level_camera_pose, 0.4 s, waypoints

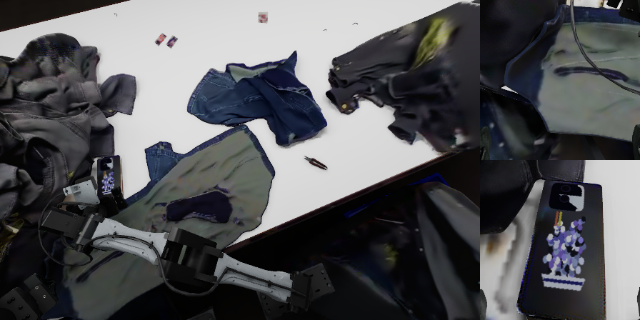R -425 761 242, -27 60 75, 93 -3 37, 98. L -421 576 -38, -26 91 32, 76 -1 65, 98. Camera 826, 0 90 43, 100 0 0
R394690310473560575593497537098 L395644241474591532576499565098

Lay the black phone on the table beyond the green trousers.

R392702314471560574593498537098
